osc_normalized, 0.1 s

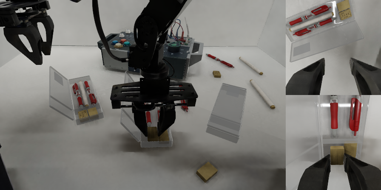R 145 -9 34, -1 -2 -100, 2 -100 2, 21. L 247 231 173, 1 0 -100, -100 -4 -1, 40. Camera -104 13 312, 81 0 -59, -1 -100 0

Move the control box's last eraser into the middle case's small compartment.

[-0.002, 0.002, 0.002, 0.000, 0.000, 0.000, 1.00, 0.000, 0.000, 0.000, 0.000, 0.000, 0.000, -0.15]
